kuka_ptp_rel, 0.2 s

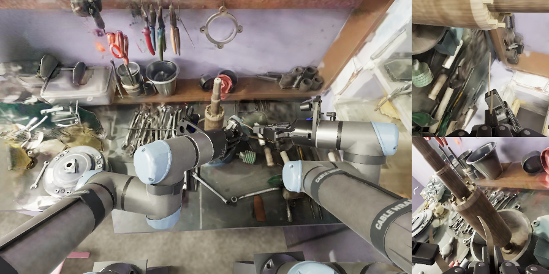R joints -93 -90 -143 0 143 -11, 420 -192 230, 41 78 -47, 59 -62 -52, 9. L joints -102 -84 -143 8 53 -74, 381 -131 259, 48 -72 -50, 43 -31 85, 2. Camera 76 -1 771, 51 -4 -86, -4 -100 2

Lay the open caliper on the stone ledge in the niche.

R: PTP_REL {A1 3.67, A2 4.12, A3 -1.42, A4 -0.59, A5 -9.41, A6 7.23}
R: GRIP(0.0)
L: GRIP(0.0)
